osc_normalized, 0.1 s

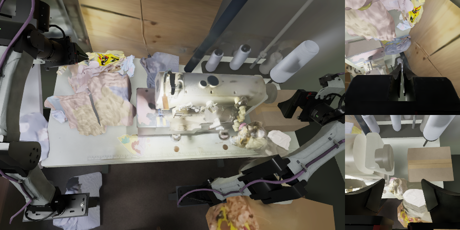R 272 -557 309, 83 -1 -55, -2 -100 -1, 87. L 445 164 294, 45 -23 -86, 89 13 44, 4. Camera 3 -3 852, 38 -19 -90, -8 -98 17

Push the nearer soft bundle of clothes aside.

[0.000, 0.000, 0.000, 0.000, 0.000, 0.000, -1.00, -0.005, 0.001, -0.001, 0.000, 0.000, 0.000, 1.00]
